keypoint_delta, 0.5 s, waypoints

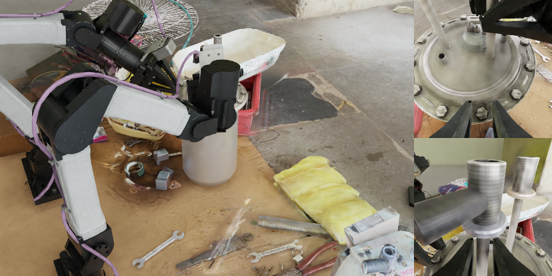R -7 561 1035, -18 5 98, 98 -4 18, 17. L -80 602 1058, 82 56 -16, -21 2 -98, 19. Camera 859, 0 58 82, 100 0 0

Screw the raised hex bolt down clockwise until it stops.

R499500502510499502476500497 L498493464519492583483493591
